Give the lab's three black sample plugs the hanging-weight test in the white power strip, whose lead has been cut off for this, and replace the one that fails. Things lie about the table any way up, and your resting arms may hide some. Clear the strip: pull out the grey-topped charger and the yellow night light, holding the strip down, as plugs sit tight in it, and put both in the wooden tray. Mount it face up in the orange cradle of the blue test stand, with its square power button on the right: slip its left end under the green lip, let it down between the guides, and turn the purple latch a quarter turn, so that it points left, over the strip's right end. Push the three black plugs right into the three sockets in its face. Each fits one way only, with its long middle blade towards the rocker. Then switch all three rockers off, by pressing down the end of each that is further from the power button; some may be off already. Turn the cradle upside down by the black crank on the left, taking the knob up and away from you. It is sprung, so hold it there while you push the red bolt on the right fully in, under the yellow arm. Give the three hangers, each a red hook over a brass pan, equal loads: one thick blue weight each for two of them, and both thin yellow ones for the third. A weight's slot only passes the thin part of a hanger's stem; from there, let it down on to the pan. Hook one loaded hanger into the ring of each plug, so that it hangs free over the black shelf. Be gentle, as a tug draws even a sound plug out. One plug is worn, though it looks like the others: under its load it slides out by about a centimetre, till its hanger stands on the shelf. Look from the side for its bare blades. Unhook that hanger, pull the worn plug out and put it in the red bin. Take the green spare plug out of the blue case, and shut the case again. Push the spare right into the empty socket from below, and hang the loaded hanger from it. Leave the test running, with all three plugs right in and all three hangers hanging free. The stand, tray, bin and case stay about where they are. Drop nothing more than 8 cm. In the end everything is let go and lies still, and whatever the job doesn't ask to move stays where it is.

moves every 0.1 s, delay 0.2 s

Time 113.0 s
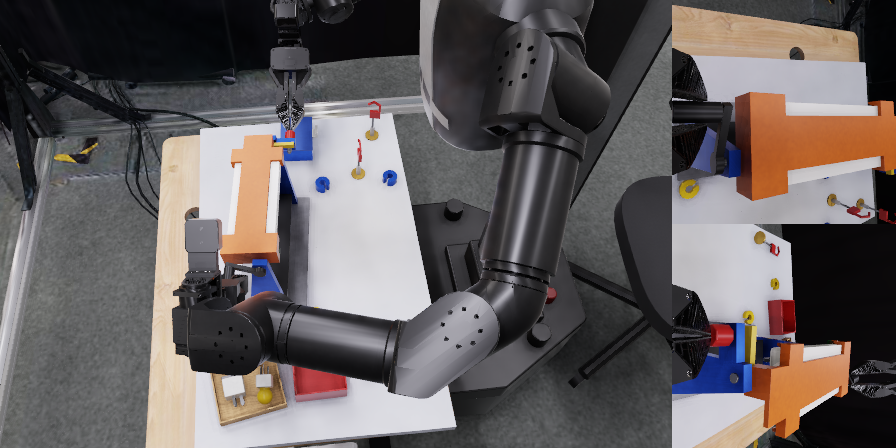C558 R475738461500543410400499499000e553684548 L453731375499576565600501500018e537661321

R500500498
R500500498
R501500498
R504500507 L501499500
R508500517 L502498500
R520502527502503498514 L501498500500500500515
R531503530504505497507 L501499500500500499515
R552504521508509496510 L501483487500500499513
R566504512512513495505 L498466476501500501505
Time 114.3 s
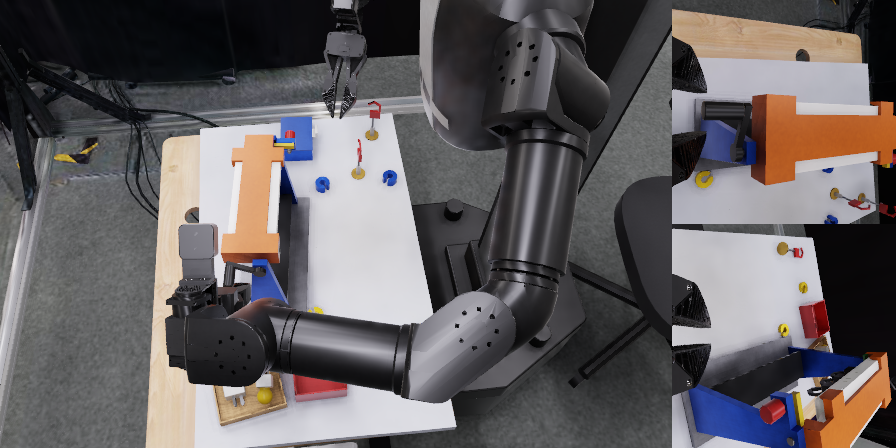C558 R503741473484557420402503521015e582665556 L454724367500577563600500501031e539657318

R548556497508518495516 L498496503
R543560496507517495511 L498496503
R535558496506516497515 L498496503
R528554496505515498510 L498496503
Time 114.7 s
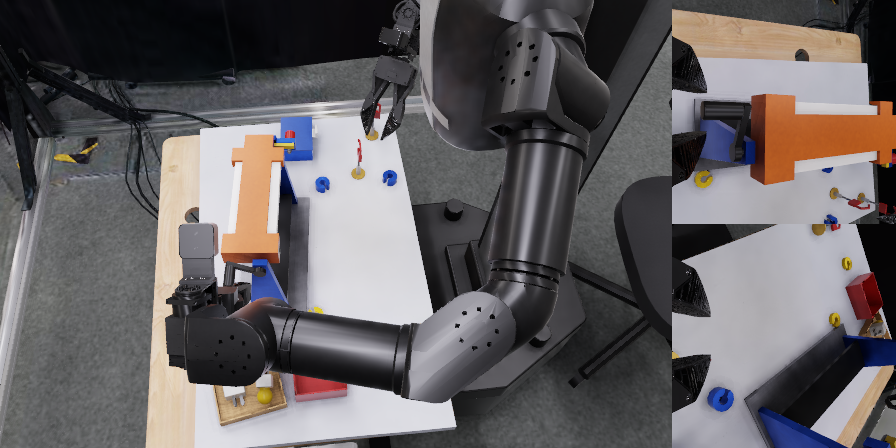C558 R524763474466570437413502549036e602660545 L454724367500577563600500501031e539657318

R519543497504511499510 L498496503
R513533498503508499506 L498497502
R505516498501504500500 L499498502
R502506498 L499499501
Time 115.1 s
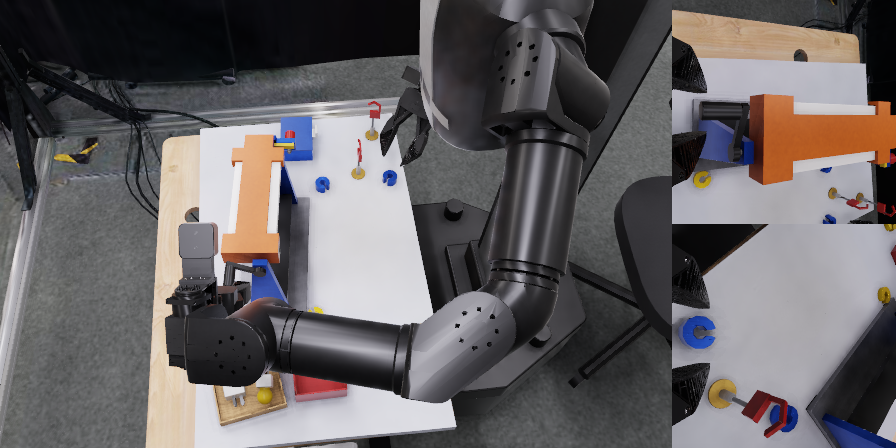C558 R531779473458574447422500562047e607664536 L454723368500577564600500500031e539657318

hold
hold
hold
hold
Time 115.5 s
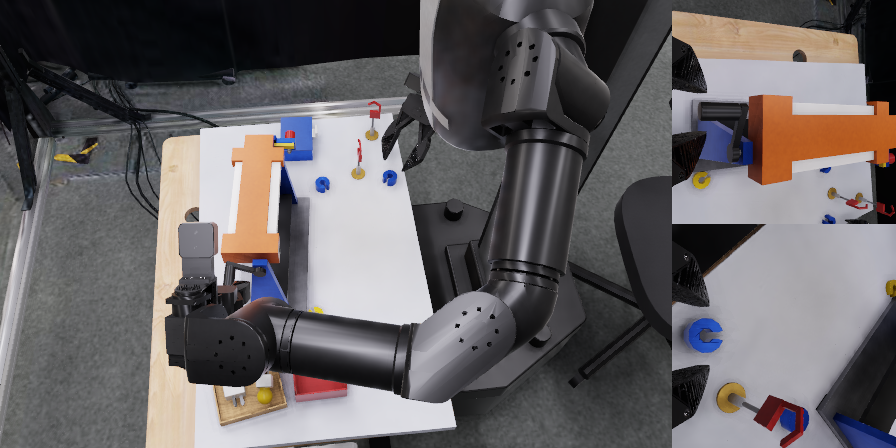C558 R532782473457574448423500564049e607667533 L454723368500577564600500500031e539657318

hold
R498511497
R495522494
R493525493
R493523493
R496513496501500500473
R498505498501500500473
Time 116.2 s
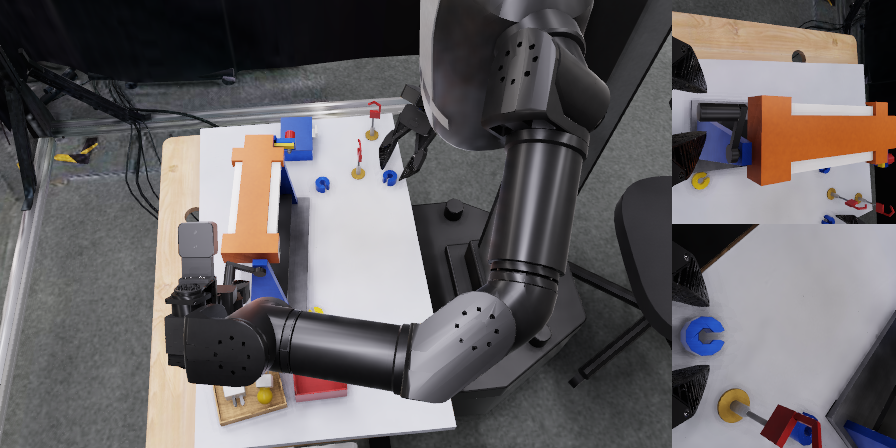C558 R531790471457574448423500564049e605672531 L454723368499577564600500500031e539657318

R499500499500500500478
R499500500500500500488
R500500500500500500488
R500500500500500500488
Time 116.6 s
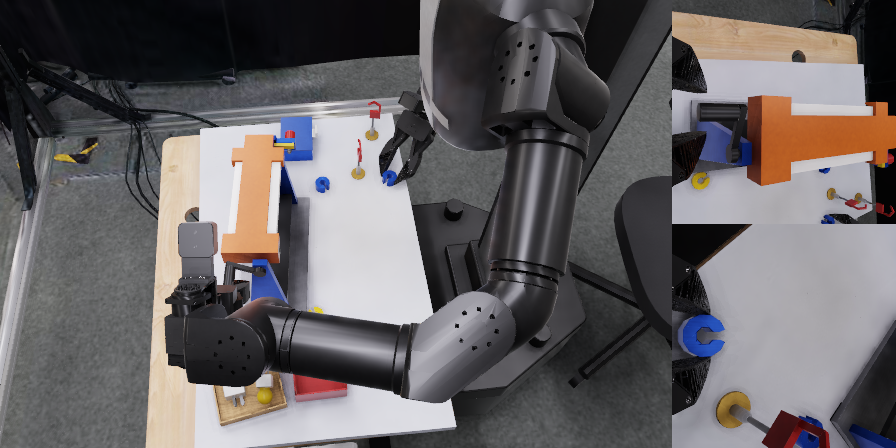C558 R530792470457574449423499564034e604673530 L454723368499577564600500500031e539657318

R500489500
R500477500
R500470500
R502471501
R502483500
R502494500
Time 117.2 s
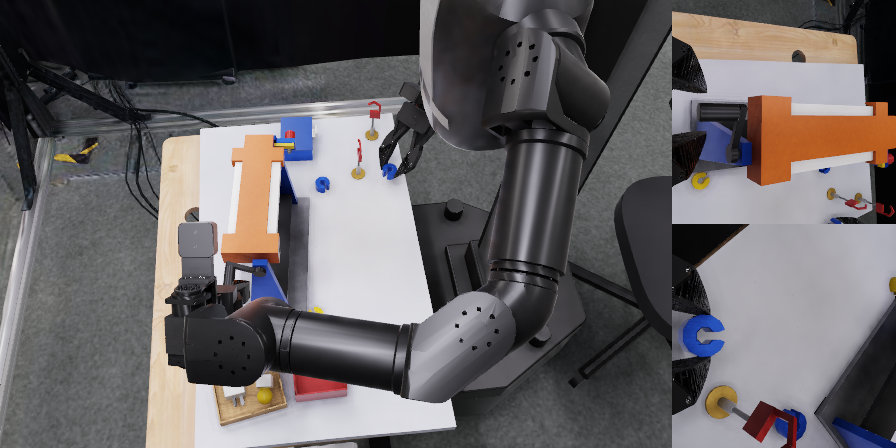C558 R529782470456574449423499564034e606669532 L454723368499577564600500500031e539657318

hold
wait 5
R509500515500509499490
R519500531501518498490
R528503547502526497490
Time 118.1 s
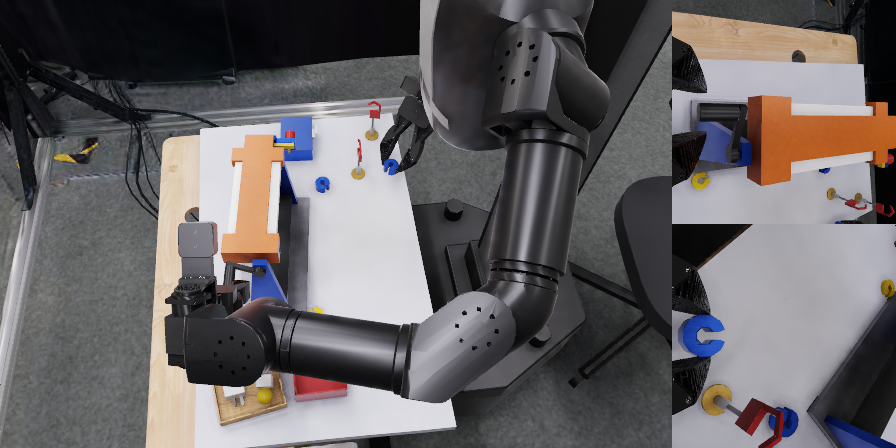C558 R530780471455574450425499566034e609666532 L454723368499577564600500500031e539657318

R528502555502531497490
R513503560502534498490
R497502560501534500490e507494491
R480501548500527503490e496505504
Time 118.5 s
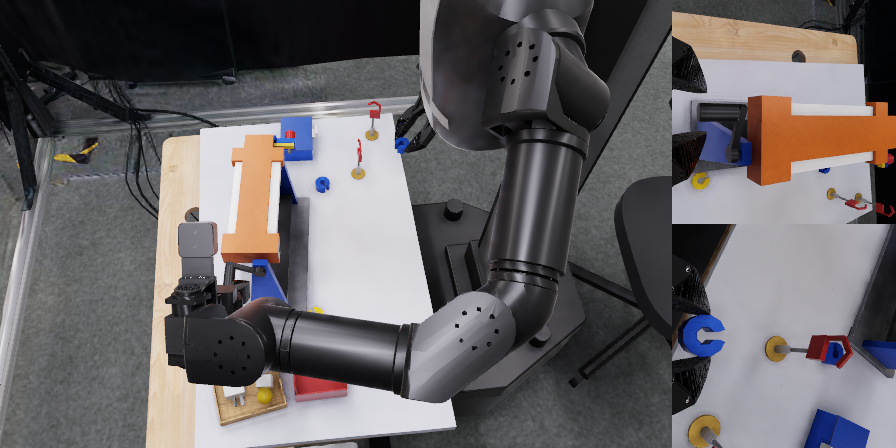C558 R537780489442576470454500589034e616658526 L454723368499577564600500500031e539657318

R475503534500518502490
R476502516500510502490
R480501506500504502490
R490501500e492505512
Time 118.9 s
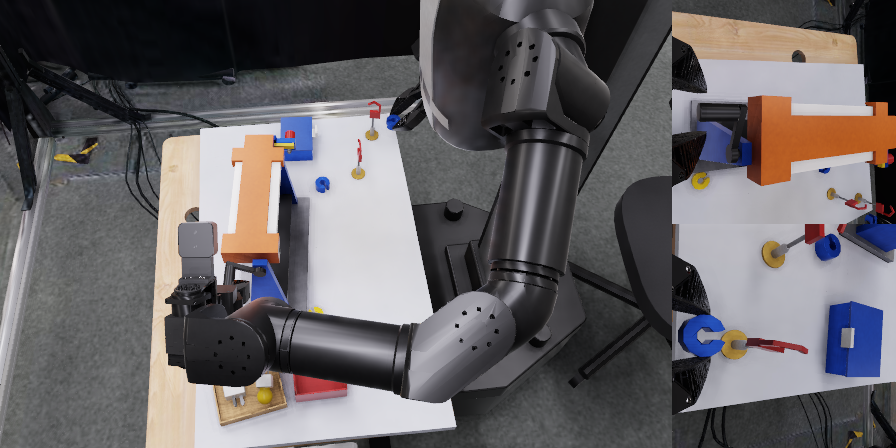C558 R530781507434575492488499599034e617658524 L454723368499577564600500500031e539657318

R495500500e493502513
hold
hold
hold
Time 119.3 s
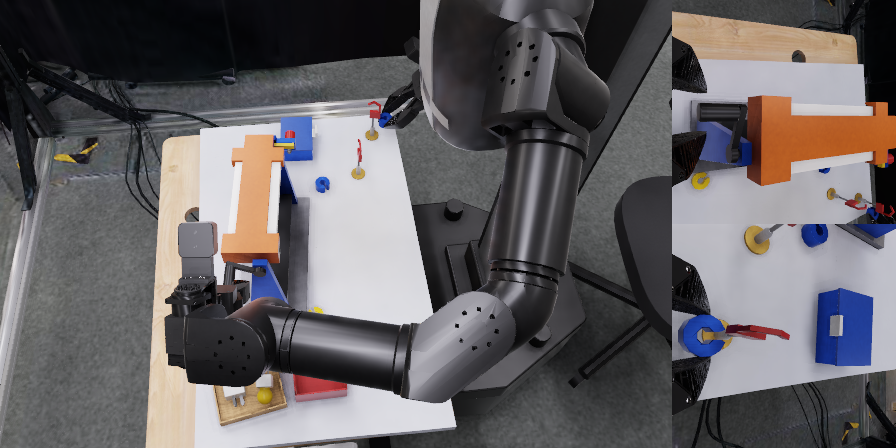C558 R528782507434575493489500599034e615660526 L454723368499577564600500500031e539657318

hold
R495500500
R491500499
R487500499
R485499499e491506511
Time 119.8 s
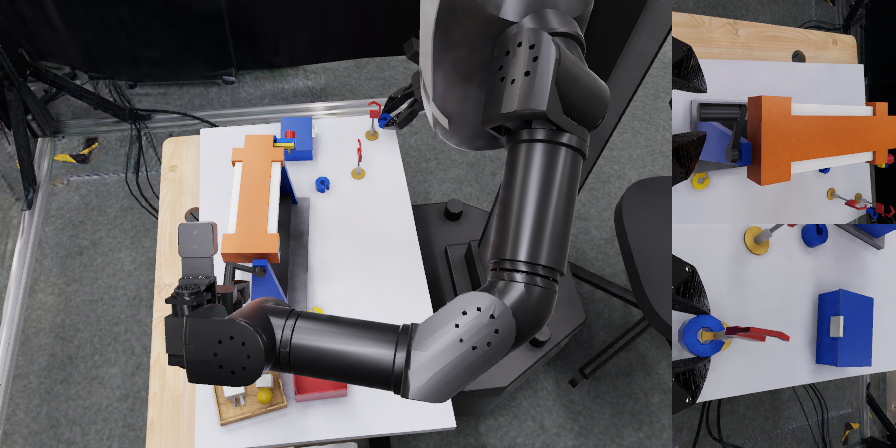C558 R527782507434575493489500599034e615660527 L454723368499577564600500500031e539657318

R485499499e491506512
R486499497
R491506497
R494512499
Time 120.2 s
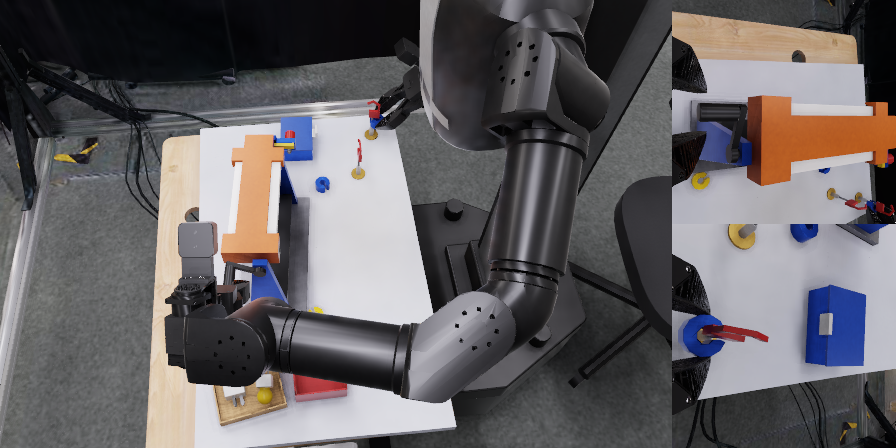C558 R521782507434575493489499599034e612663529 L454723368499577564600500500031e539657318

R498510499
R499508498
R500509499e494507503
R500510499e493507503
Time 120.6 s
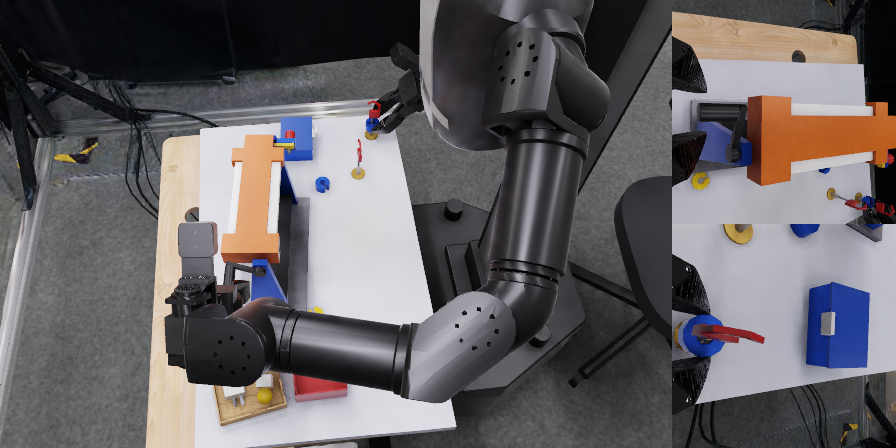C558 R520785507433574493489499599034e610666529 L454723368499577564600500500031e539657318

R500508499
R500507499
R500507499
R500508499
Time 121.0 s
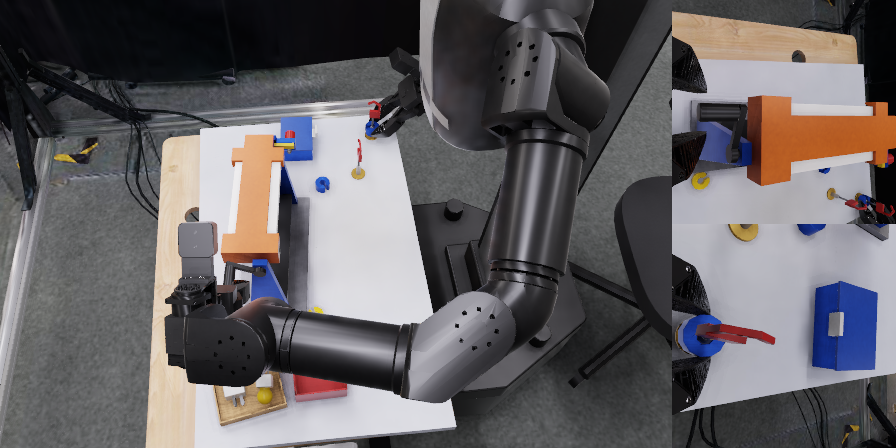C558 R520788507433574493489499599034e608668530 L454723368499577564600500500031e539657318

R499505498
R500502499500500500514
R500500498500500500511
R500500499500500500509e498500503
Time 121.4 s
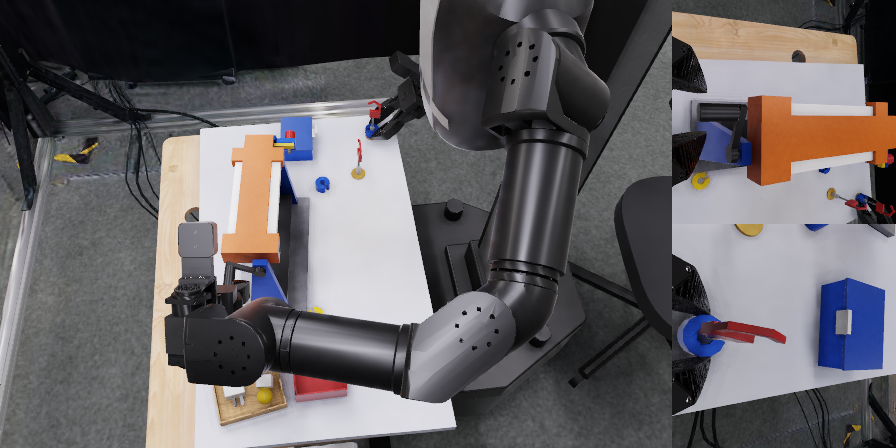C558 R520791507433574493489499599035e607670529 L454723368499577564600500500031e539657318

Re498500504
hold
hold
hold
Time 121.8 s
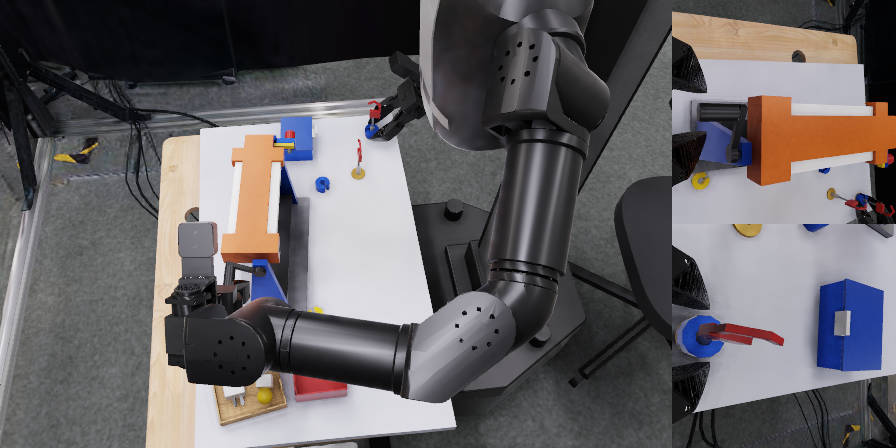C558 R519791507433574493489499599044e607670530 L454723368499577564600500500031e539657318

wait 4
R510495501
R519489501
R529483502500501501500
R531479504500501503500
R524473501501507512494
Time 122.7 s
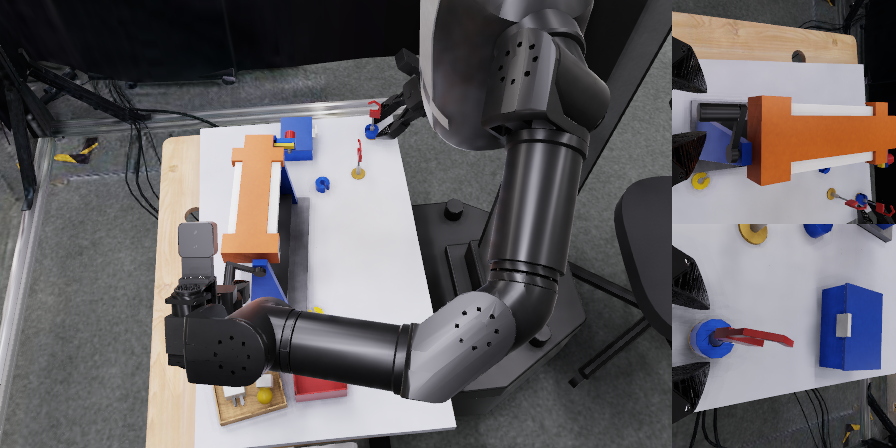C558 R524788507433573493489500599044e609667529 L454723368499577564600500500031e539657318

R513468499501512521494
R510473494499513522487e503517469
R506478496500511520490e493525477
R502484494500507515490
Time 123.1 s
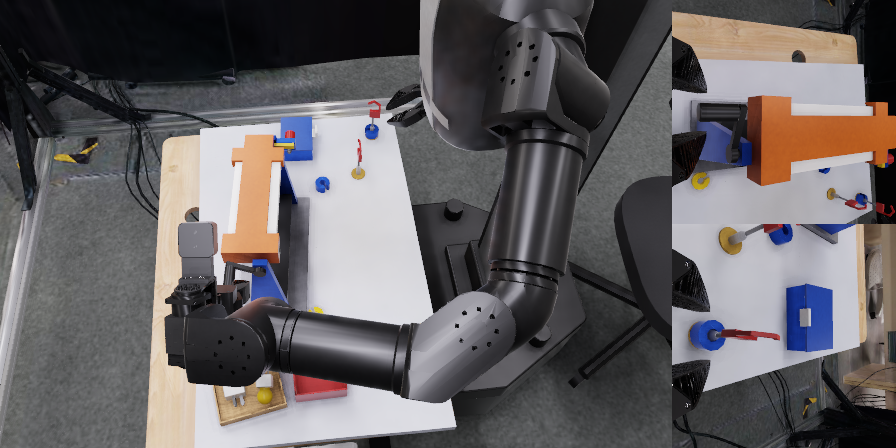C558 R530773507415553504504498600037e615665520 L454723368499577564600500500031e539657318

R501490494499506511494
R500495498500504506500e493512496
Re495505504
R499500497
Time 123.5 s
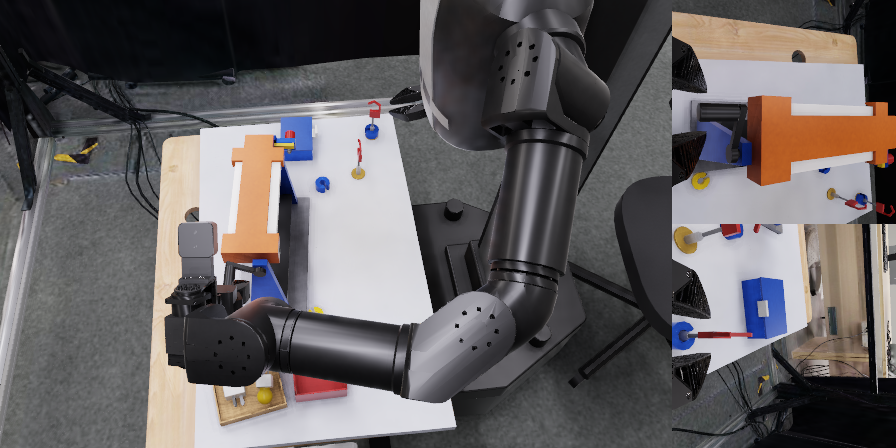C558 R530767506408538512513500599028e613671514 L454723368499577564600500500031e539657318

R500500498
hold
hold
hold
